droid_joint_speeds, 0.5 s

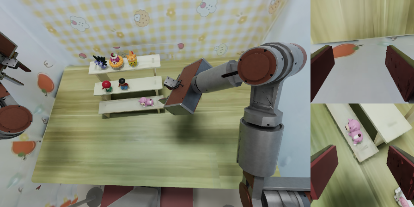R joints 124 -90 -96 -98 37 109 -44, 445 -116 176, 21 54 -81, 93 -37 0, 52. L joints 34 103 62 84 -138 127 125, 474 433 220, -1 3 -100, -100 1 1, 54. Camera 217 -140 627, 39 12 -91, 10 -99 -10

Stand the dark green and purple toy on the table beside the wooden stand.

[0.04, 0.05, 0.08, -0.06, 0.07, 0.12, 0.01, 0.38, 0.00, 0.00, 0.00, 0.00, 0.00, 0.00, 0.00, 0.35]
